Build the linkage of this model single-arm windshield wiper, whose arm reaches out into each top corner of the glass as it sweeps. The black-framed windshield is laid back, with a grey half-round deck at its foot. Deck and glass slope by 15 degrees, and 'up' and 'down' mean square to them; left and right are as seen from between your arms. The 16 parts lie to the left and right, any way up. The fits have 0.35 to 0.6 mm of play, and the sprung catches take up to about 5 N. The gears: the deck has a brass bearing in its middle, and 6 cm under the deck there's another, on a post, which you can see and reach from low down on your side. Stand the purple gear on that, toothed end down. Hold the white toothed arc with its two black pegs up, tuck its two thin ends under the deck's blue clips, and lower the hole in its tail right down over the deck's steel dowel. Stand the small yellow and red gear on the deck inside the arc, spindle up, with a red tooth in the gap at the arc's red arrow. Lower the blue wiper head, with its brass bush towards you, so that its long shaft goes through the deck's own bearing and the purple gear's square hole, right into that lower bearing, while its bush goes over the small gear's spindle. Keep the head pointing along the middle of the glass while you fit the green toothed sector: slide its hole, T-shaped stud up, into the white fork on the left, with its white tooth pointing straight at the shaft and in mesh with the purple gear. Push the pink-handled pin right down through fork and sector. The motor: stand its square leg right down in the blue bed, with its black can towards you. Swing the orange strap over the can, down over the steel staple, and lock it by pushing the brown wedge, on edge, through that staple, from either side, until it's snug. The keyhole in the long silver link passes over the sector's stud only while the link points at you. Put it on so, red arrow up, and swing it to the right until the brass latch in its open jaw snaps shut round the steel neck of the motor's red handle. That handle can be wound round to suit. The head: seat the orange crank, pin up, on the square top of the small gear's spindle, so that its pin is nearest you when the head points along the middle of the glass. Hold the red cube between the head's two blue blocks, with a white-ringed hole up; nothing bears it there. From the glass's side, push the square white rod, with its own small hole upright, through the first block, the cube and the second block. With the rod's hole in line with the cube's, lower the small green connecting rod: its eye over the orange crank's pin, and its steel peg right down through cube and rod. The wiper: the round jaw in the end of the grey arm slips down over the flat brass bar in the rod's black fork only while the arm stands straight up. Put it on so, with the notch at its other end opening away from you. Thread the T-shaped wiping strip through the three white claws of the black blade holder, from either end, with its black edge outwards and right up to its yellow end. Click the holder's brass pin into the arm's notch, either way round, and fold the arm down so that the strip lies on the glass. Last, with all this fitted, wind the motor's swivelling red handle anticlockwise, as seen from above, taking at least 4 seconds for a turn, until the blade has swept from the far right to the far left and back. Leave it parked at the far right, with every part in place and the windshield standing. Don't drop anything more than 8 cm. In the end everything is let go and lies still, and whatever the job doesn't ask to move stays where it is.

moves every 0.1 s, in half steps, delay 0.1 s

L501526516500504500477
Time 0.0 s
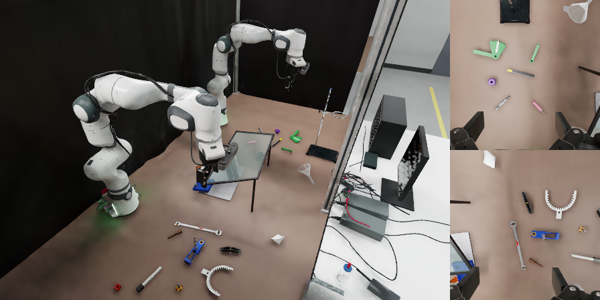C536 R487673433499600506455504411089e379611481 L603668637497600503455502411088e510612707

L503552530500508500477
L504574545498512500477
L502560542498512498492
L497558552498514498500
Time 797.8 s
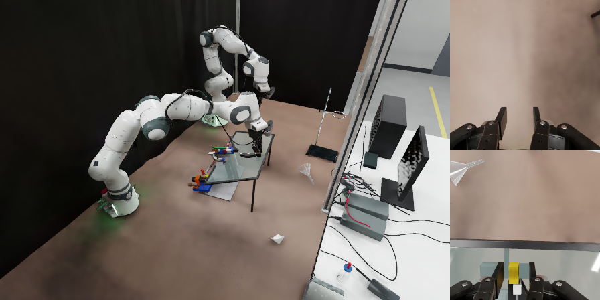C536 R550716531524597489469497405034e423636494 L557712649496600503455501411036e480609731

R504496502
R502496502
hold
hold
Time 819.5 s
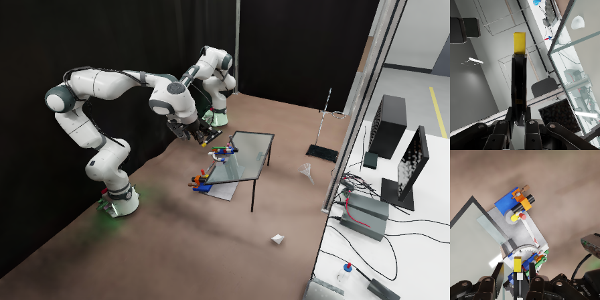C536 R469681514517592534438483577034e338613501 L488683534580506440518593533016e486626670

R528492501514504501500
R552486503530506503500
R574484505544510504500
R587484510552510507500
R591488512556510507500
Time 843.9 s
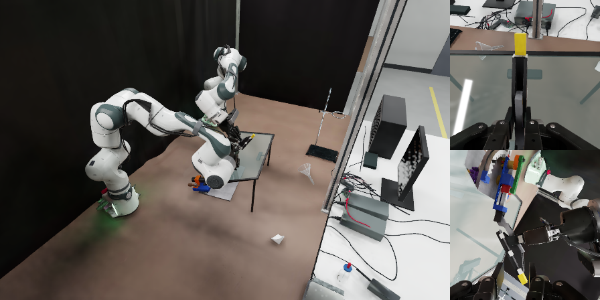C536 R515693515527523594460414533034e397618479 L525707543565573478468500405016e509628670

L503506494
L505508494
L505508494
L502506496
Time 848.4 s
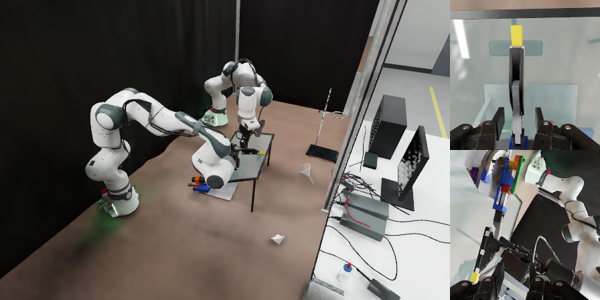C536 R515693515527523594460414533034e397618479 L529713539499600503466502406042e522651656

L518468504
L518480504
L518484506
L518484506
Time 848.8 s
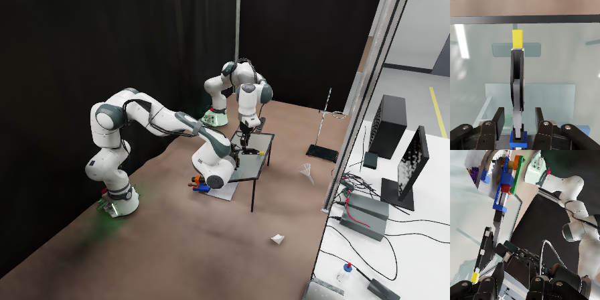C536 R515693515527523594460414533034e397618479 L529710539499600502466502406042e521651656

L516484505
L514486505
L511488507
L507492507
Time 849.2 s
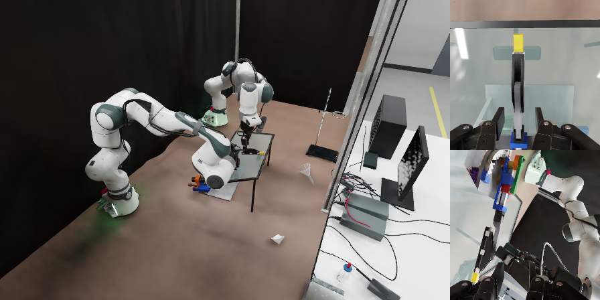C536 R515693515527523594460414533034e397618479 L530709539500600502467501406042e521651656

L503496506
L502500504
L500504504
L500506504
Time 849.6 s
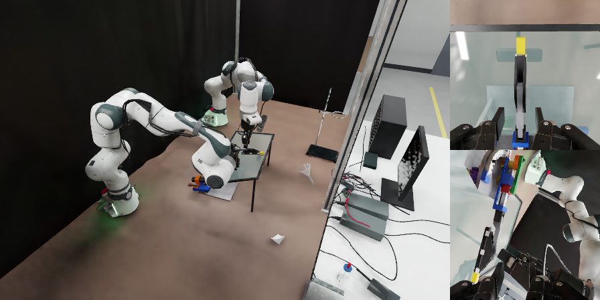C536 R515693515527523594460414533034e397618479 L531707539500600501467501406042e521650656

L502504502
hold
hold
hold
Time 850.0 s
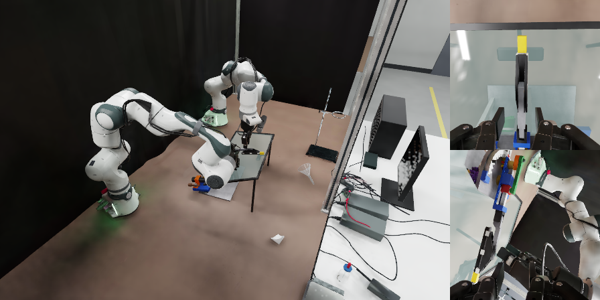C536 R515693515527523594460414533034e397618479 L531708540501600502466502406042e521650657

hold
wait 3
L505500494500500500460
L511498493500500500460
L511498493500500500460
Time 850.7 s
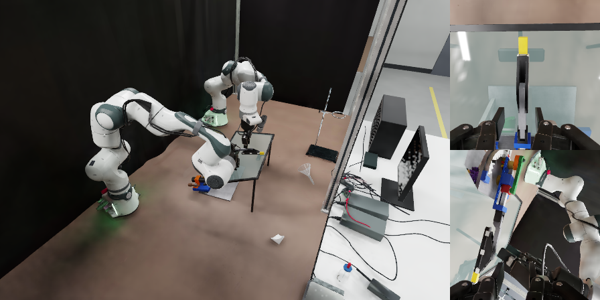C536 R515693515527523594460414533034e397618479 L532708540501600502466502406034e521650657

L513496489498500500474
L515494487498502500490
L513494487
L509494487
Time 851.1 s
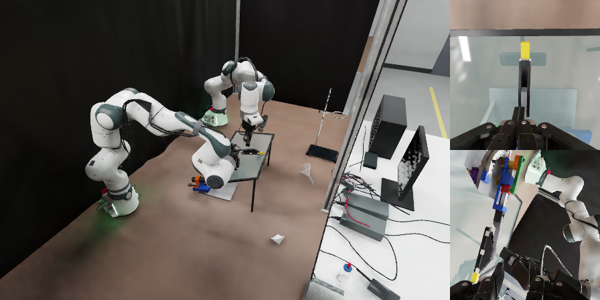C536 R515693515527523594460414533034e397618479 L533707540502600502467502406001e521650657

L505496488
L501498488
L499500490
L499502490
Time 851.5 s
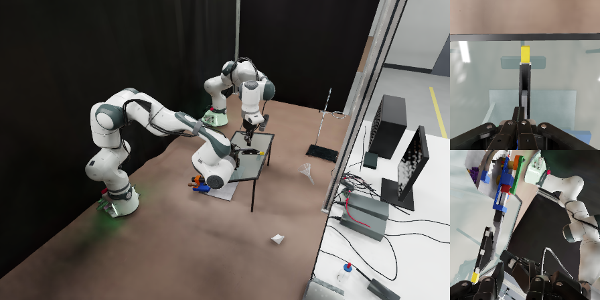C536 R515693515527523594460414533034e397618479 L534707540502600501466502406001e521650657

L499502490
L501502492
L501504492
L503506494
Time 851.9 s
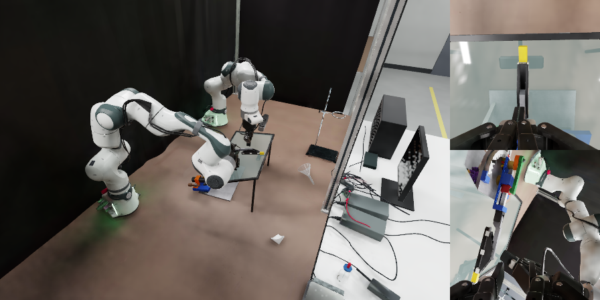C536 R515693515527523594460414533034e397618479 L534706539503600502466502406001e520651656

L502504498
hold
hold
L496494502
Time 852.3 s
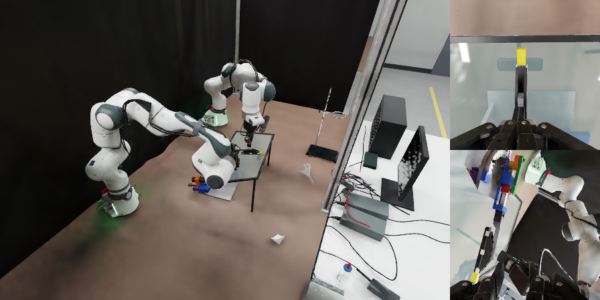C536 R515693515527523594460414533034e397618479 L535708538501600502466502406001e520653655

L496494502
L496496502
L498496502
L500498504
L500498504
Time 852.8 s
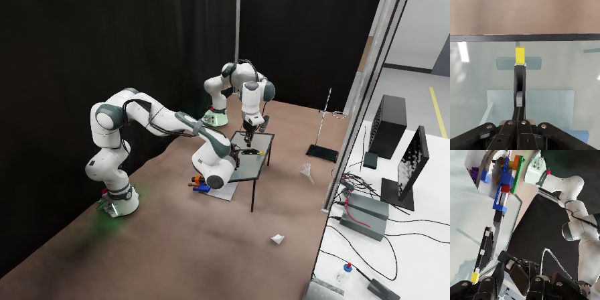C536 R515693515527523594460414533034e397618479 L534707538501600501466502406001e520653655

L502498504
L502498504
L502498504
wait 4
L502504502
L504510502
L504516500
L504520500
L504522496
L505524494
L505524492
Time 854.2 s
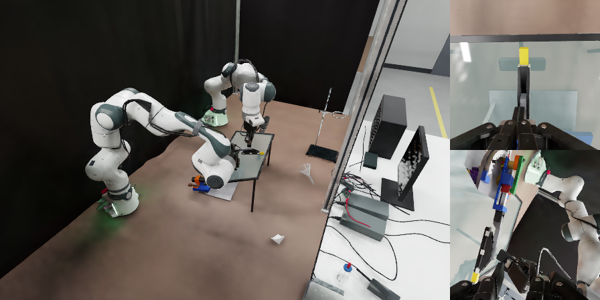C536 R515693515527523594460414533034e397618479 L535709539501600503466503406001e521652655

L505526490
L505526490
L503526488
L503528488
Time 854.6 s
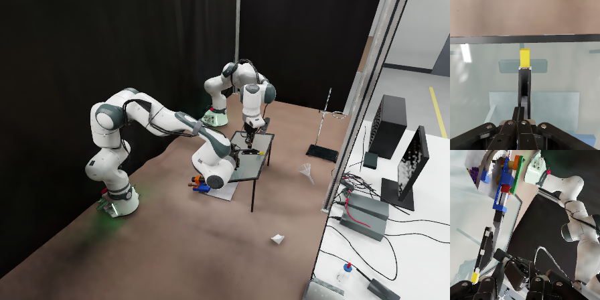C536 R515693515527523594460414533034e397618479 L536711539501600503465503406001e522652656

L505530488
L505530490
L505530490
L505530490
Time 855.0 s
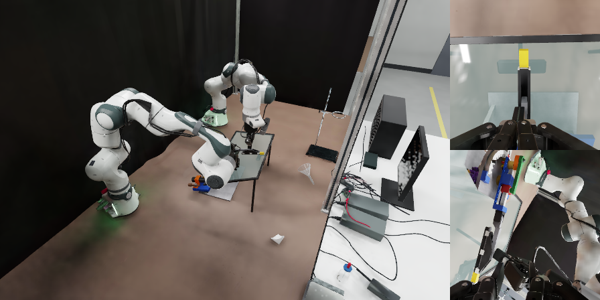C536 R515693515527523594460414533034e397618479 L536711539501600502465502406001e522652656

L505530490
L505530490
L505530490
L505530490
L505530490
R492502503491490491500 L499502494500498500535
R482506504482478480500 L490474497500498500535
R477506508475470472500 L484446499500498500535
R479502510473468469500 L478422500500498500522
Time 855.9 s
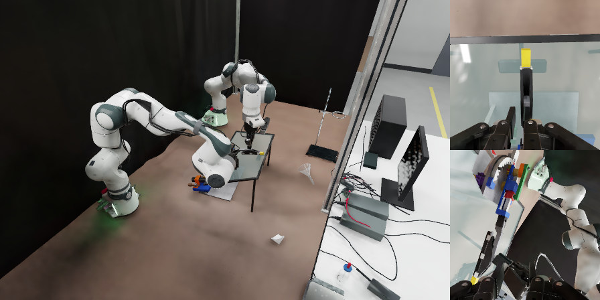C536 R513695515522527594454418535034e397618479 L536710539502600503465503406019e521652656

R481500512473468469500 L482424524498498500509
R483500514475470472500 L490436547
R485498515478474476500 L498458560
R487498515480476476500 L508484583502498504500
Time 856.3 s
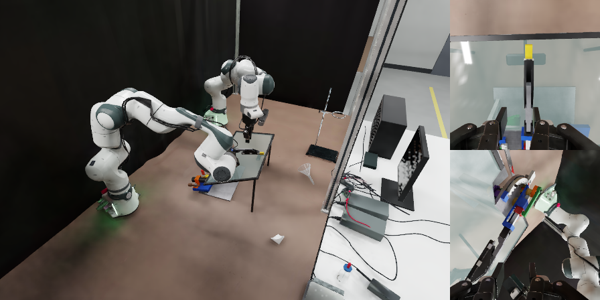C536 R509697516512537592438431536034e397618480 L534698542503600502464503407035e520647658

R485496513482476476500 L509504593501498506500
R483496512482476476500 L509516601501498506500
R489494511486482483500 L503518581499498506500
R487492513486482483500 L502518583
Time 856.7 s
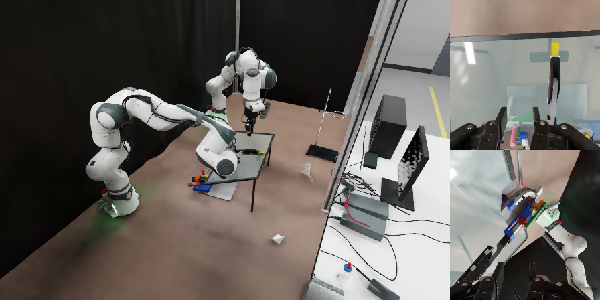C536 R507698517506545589427441534034e397617480 L537696554502600503463503407035e527637671

R487494513486480481500 L502516583499500506500e490428589
R485496513484478478500 L504514591499502506500e477426594
R489494513488482483500 L506508571
R489494513488482483500 L509504575
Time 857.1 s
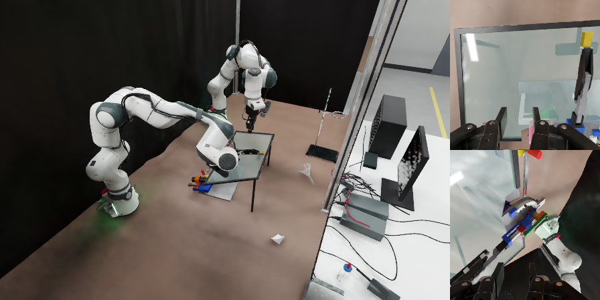C536 R504699517501550586420449531034e396617481 L539699566501600504462504408035e528629683

R487496511486478481500 L509502577496502504500
R485498511484476478500 L510504585495502506500
R491494511488480483500 L512500565496502504500
R491494513490480481500 L516502568
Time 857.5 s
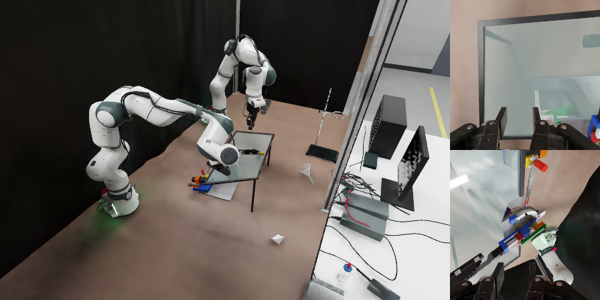C536 R502699518496556583413457525034e396616482 L541701578500600505460505408035e525622693

R489496513488478481500 L514500568494500503500
R485498513486474479500 L515500576494502503500
R491496511490480483500 L517496560494500501500
R491494513490478481500 L521494558494500497500e315454503
